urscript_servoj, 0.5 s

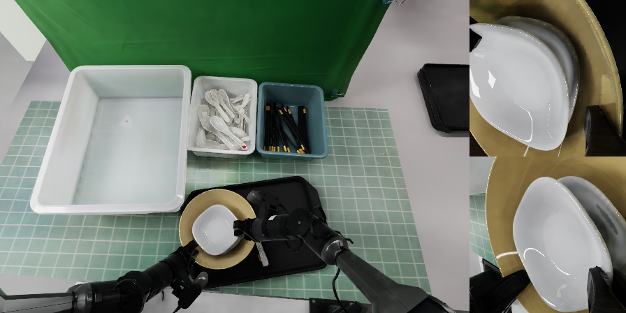R joints 32 85 -41 58 37 -9, 199 -37 92, 2 62 -78, -2 -78 -62, 6. L joints -74 69 -22 52 27 13, 135 86 70, 44 -35 -83, -62 54 -56, 6. Camera 63 -19 845, 44 1 -90, 6 -100 2
servoj([0.5504, 1.4918, -0.7217, 1.0196, 0.6528, -0.1523]) # right
rq_move(239) # right
servoj([-1.2961, 1.2074, -0.3889, 0.9112, 0.4638, 0.2260]) # left
rq_move(241) # left

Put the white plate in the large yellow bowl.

servoj([0.5547, 1.4958, -0.7192, 1.0299, 0.6429, -0.1615]) # right
rq_move(250) # right
rq_move(255) # left
